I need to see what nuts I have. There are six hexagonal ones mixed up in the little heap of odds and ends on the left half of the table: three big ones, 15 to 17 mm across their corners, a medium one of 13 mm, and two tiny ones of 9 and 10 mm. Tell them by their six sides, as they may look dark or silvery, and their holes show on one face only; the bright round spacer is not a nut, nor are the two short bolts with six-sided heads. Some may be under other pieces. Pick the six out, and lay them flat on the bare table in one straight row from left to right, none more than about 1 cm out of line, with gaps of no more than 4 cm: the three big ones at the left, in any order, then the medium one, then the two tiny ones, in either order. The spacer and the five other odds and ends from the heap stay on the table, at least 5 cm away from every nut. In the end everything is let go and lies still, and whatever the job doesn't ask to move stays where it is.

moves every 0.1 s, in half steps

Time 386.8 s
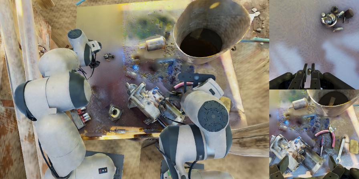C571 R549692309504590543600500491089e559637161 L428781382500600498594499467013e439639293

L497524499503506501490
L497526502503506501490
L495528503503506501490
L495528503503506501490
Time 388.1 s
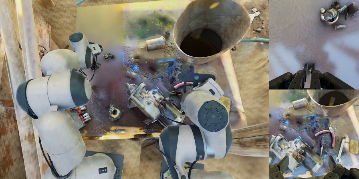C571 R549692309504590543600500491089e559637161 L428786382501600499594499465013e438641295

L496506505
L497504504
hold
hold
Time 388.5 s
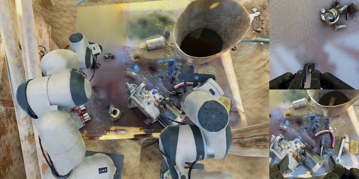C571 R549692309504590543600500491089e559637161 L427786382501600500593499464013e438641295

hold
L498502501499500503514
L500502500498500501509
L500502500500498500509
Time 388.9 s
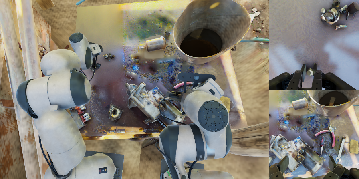C571 R549692309504590543600500491089e559637161 L427787382500600500593500463021e438642295

hold
L500500500500500500500
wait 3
L500472500500500500506
L500444500500500500506
L509430509500500500505
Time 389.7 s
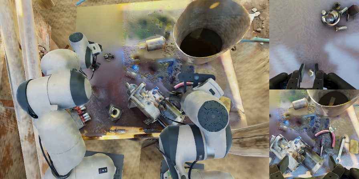C571 R549692309504590543600500491089e559637161 L427785384500600501593500463028e438641295

L517418511
L537432525
L552450540
L545468528
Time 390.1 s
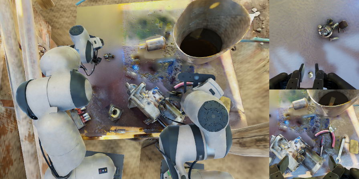C571 R549692309504590543600500491089e559637161 L431777389500600502592500461028e439640294

L551482538494496501500
L553492546494494501500
L551496552494492501500
L557498562496492500500
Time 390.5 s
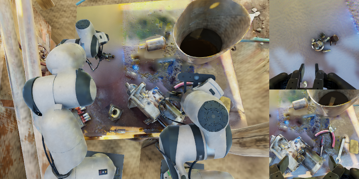C571 R549692309504590543600500491089e559637161 L438776395501600502592500461028e442642296

L560498567497494502500
L556496565497494502500
L557496566495494503500
L559498570495494503500
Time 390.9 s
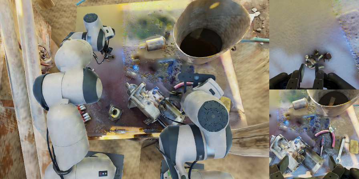C571 R549692309504590543600500491089e559637161 L446776404501600502592500461028e445649301

L542496552495494503500
L533504543497494502500
L526510534497494502500
L516518521495494503500
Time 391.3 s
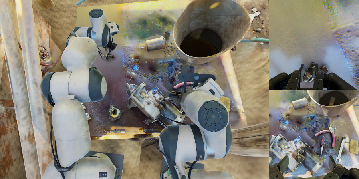C571 R549692309504590543600500491089e559637161 L452778412501600502592500461028e448656305

L511524512495494503500
L508526507495494503500
L507528505497494502500
L506524503497494502500
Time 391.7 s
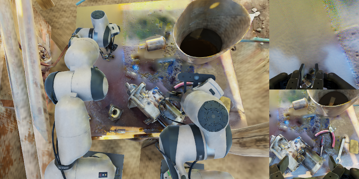C571 R549692309504590543600500491089e559637161 L453784413501600501592499462028e448661307

L506522503497494502500
L505514502499494503500
L505508502
L505504502
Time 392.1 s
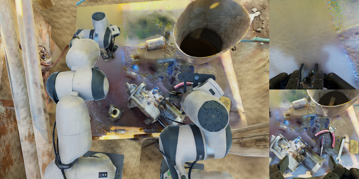C571 R549692309504590543600500491089e559637161 L453787413501600500593499462028e448663308

L504506500
L504508500
L504510500
L504510495
L502510492
L500510488
L500510484
L498510480
L496510477
L496506477
L496502477
L496502477
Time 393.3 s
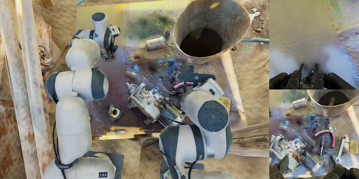C571 R549692309504590543600500491089e559637161 L453787413501600501593499462028e448663308

L496502477
L496502477
L496502477
L496502477
L496502477
L496502477
L496502477
L496498477
L496494477
L498494476
L497494474
L497496474
L497496474
L497498474
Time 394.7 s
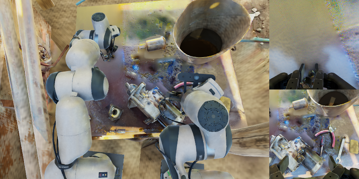C571 R549692309504590543600500491089e559637161 L453787413501600501593499462028e448662308

L497500474
L497500474
L497500474
L497500474
L497500474
L497500474
L497500474
L497500474
L497500474
L498494480497484502500
L498488485497472502500
L497484483497474502500
L499482482497482502500
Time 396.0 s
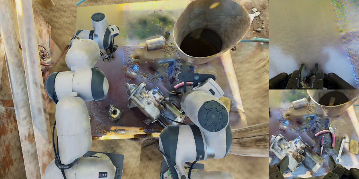C571 R549692309504590543600500491089e559637161 L452787413501600501595500470028e448662308

L501484481497488502500
L504486479497490502500
L506488478497492502500
L506492478497492502500
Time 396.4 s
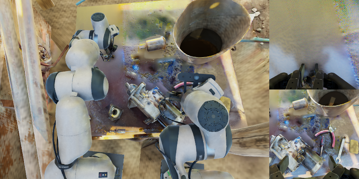C571 R549692309504590543600500491089e559637161 L452787413500600501596500471028e448662308

L506494478497494502500
L506496478497494502500
L506498478497494502500
L506500478497494502500
L506500478497494502500
L506500478496494500500
L506500478496494500500
L506500478496494500500
L506500478496494500500
L506500478496494500500
L506500478496494500500
L506500478496494500500
L506492478496494500500
L506482478496494500500
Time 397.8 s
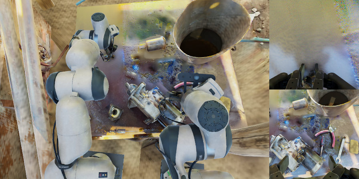C571 R549692309504590543600500491089e559637161 L452787413500600501596500472028e448662308

L506480478496494500500
L506476478
L506476478
L506476478
L506476478
L506476478
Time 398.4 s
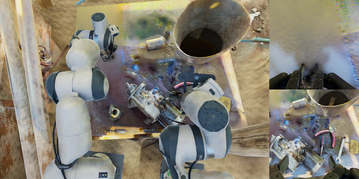C571 R549692309504590543600500491089e559637161 L452786412500600501596500473028e448662307

L506476483
L503480489
L501488493
L498498497
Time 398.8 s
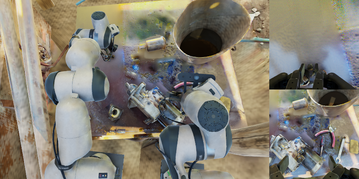C571 R549692309504590543600500491089e559637161 L453783411500600499597500474028e449659306

L497504499
L499506503
L500506504
L501504506
L501504506
L501504506
L501504506
L501504506
L501504506
L501504506
L501504506
L501504506
L501504506
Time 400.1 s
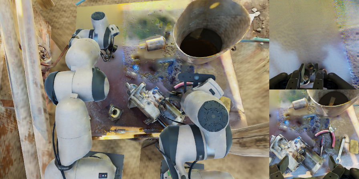C571 R549692309504590543600500491089e559637161 L452783410500600499597500475028e449658306

L501502506
L502502508
L501500506
L501500506
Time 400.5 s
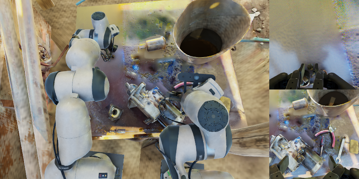C571 R549692309504590543600500491089e559637161 L453784410500600499597500475028e449659306

hold
hold
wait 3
L500504500
L498510501
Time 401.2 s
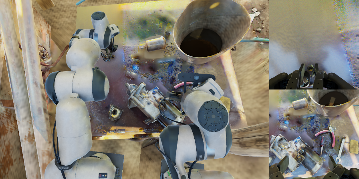C571 R549692309504590543600500491089e559637161 L453784411500600499597500475028e449659307

L499514503
L499516503
L500514500
L499512498
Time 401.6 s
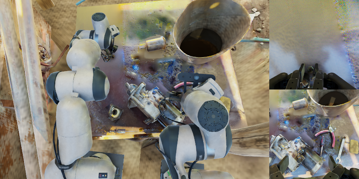C571 R549692309504590543600500491089e559637161 L453786411500600499597500475028e449661307

L499506498
hold
hold
hold
hold
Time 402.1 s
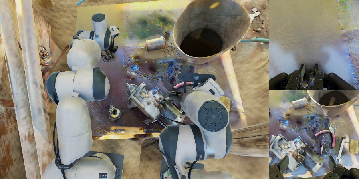C571 R549692309504590543600500491089e559637161 L453787411500600499597500475028e449661307

L499500498500502500473
L499500498500502500473
L499500498500502500476
L501500497500502500485
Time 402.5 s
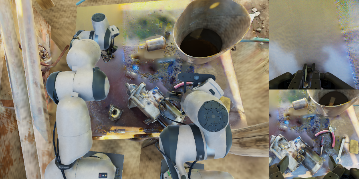C571 R549692309504590543600500491089e559637161 L453787411500600500597500475015e449661307

L501500497500502500486
L501500497501502502486
hold
hold
L498500497
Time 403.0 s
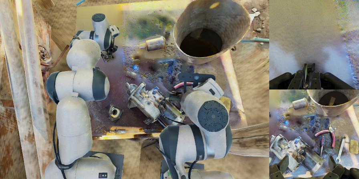C571 R549692309504590543600500491089e559637161 L453787411500600500597500474015e449661307

L498500497
L497492495
L497484495
L499466494
L499448494
L499436494
L499430489
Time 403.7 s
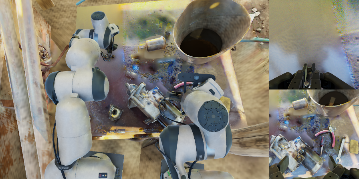C571 R549692309504590543600500491089e559637161 L453782413500600502597500474015e449659306

L491444471
L484458454494500501490
L469474428494500501490
L455482411494500501490
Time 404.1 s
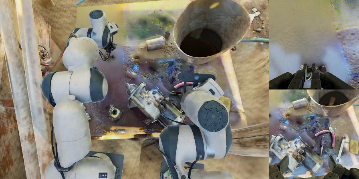C571 R549692309504590543600500491089e559637161 L451778409500600501596500474015e448653304

L456484417
L452482413
L451480408
L453478407
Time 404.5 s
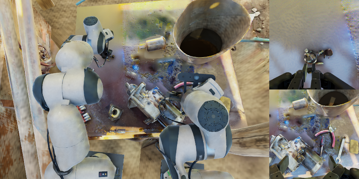C571 R549692309504590543600500491089e559637161 L445779398500600500596500474015e446646299

L451478404
L451478404
L459480418
L466486430500502500490
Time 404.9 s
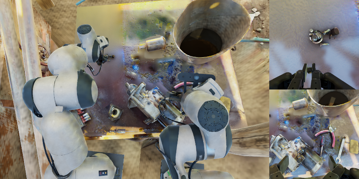C571 R549692309504590543600500491089e559637161 L438779387500600499596500473015e443640294

L472492440
L481502458
L488510475
L493514488
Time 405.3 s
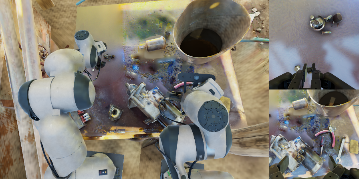C571 R549692309504590543600500491089e559637161 L436781380500600499596500472015e442637292

L495514496
L495514503
L494516506
L495520507
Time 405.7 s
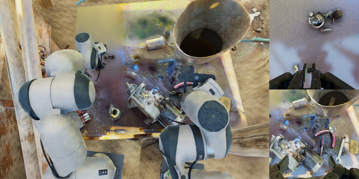C571 R549692309504590543600500491089e559637161 L436783379500600499596500472015e442638292

L495520507
L493518508
L493516508
L494510510
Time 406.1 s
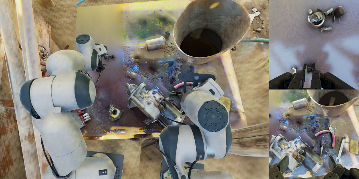C571 R549692309504590543600500491089e559637161 L436786379500600499596500472015e442639293

L492506511
L492502511
L493500513
L493500513
L492500511
L492500511
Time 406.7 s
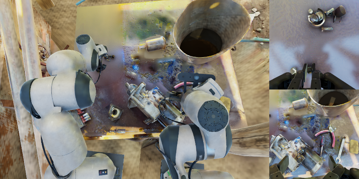C571 R549692309504590543600500491089e559637161 L436786379500600500596500472015e442640294

L494500510
L498500508
L500502504
hold
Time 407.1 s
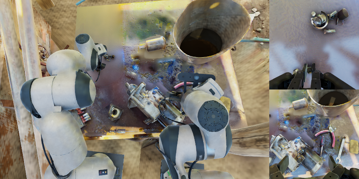C571 R549692309504590543600500491089e559637161 L435786381500600500596500472015e442640294

hold
L503500496
L503498496
L503498496
L503498496
L503498496
L503498496
L503498496
L503498496
L501498497
L501498497
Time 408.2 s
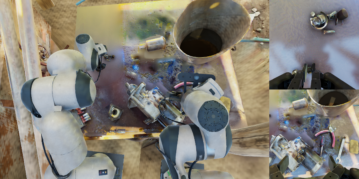C571 R549692309504590543600500491089e559637161 L435787381500600500596500472015e442640294

hold
hold
hold
L499496498500500500514
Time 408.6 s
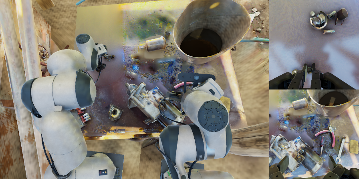C571 R549692309504590543600500491089e559637161 L435787380500600500596500472015e442640294

L499496498500500500509
L499496498500500500509
L500496500
L500470500
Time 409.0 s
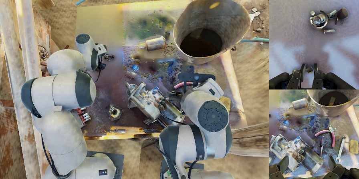C571 R549692309504590543600500491089e559637161 L435787380500600499596500473024e442640294

L500444500
L503432505500484500500
L505428509500468500500
L512450521501452502523
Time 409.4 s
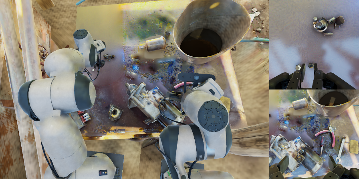C571 R549692309504590543600500491089e559637161 L435778382501600499598499480025e443637291

L517474531501444502523
L523494546501442502520
L528506558501440502511
L525512571499440503500
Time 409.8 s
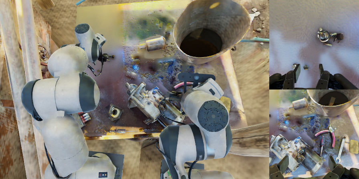C571 R549692309504590543600500491089e559637161 L439773387501600500600499506047e447637291

L526518579499438503500
L525522582499438503500
L524524585499438503500
L519524579499438503500
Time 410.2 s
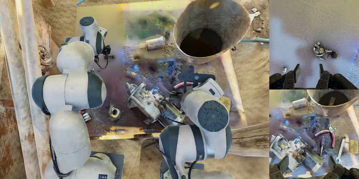C571 R549692309504590543600500491089e559637161 L444773396501600500594499535047e450642296

L516524574501438502500
L509530561501438502500
L504534548499438503500
L499540535499438503500
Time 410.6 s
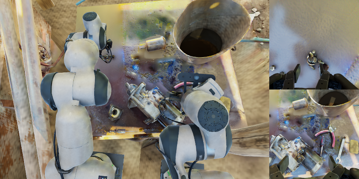C571 R549692309504590543600500491089e559637161 L447774403501600500580499560047e453647300

L495544528499438503500
L494546522500454504500
L493544520500472504500
L492538518502484503500
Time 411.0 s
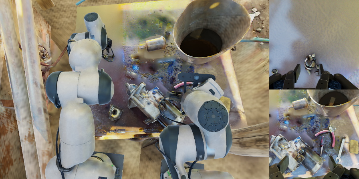C571 R549692309504590543600500491089e559637161 L447778404501600499568500573047e455651302

L492536518502488503500
L491534517502490503500
L491532517504492503500
L491530512504492503500
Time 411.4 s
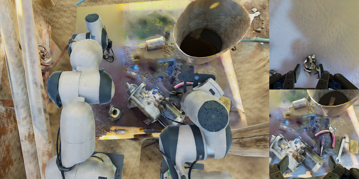C571 R549692309504590543600500491089e559637161 L447780404501600498567501574047e455653303

L491530509504492503500
L490526510504492503500
L491524512504492503500
L491522512504492503500
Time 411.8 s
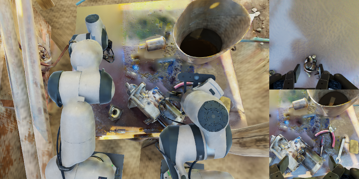C571 R549692309504590543600500491089e559637161 L447781404501600498567501575047e455653303

L492520514504492503500
L492520514504494503500
L492520514504494503500
L492518514505494502500
L491514512504496503500
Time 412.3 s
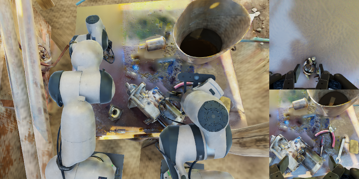C571 R549692309504590543600500491089e559637161 L447783404501600499565501576047e455654303

L493508508
L496502505
L497496504
L498496501
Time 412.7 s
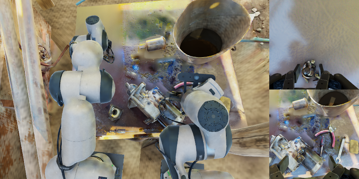C571 R549692309504590543600500491089e559637161 L446784406500600500564500577047e455655304

hold
L500498496
L500500496
L502500495
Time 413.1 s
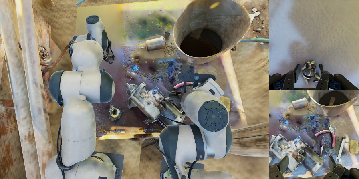C571 R549692309504590543600500491089e559637161 L446784406500600500564500577047e455655304

L503500496
L503498496
L503498496
L500498496
L500498496
L500498496
L500498496
L501498497
L501498497
L501498497500500500460
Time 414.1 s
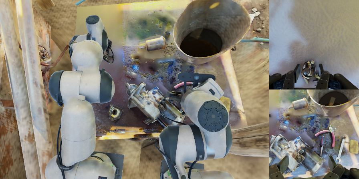C571 R549692309504590543600500491089e559637161 L446784406500600500564500577045e455655304

L501498497500500500460
L501498497500500500460
L501498497500500500467
L501498497500500500469
